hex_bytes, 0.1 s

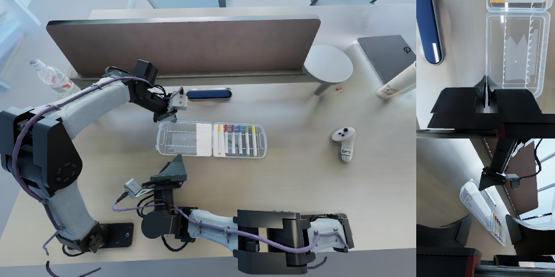R -116 541 124, -15 1 99, 51 -86 9, 86. L -130 588 307, 65 76 -3, -2 -1 -100, 2. Camera 625, 0 93 36, 100 0 0

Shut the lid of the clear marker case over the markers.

80080080080080080000080981B7CB7F476F7F8FFF
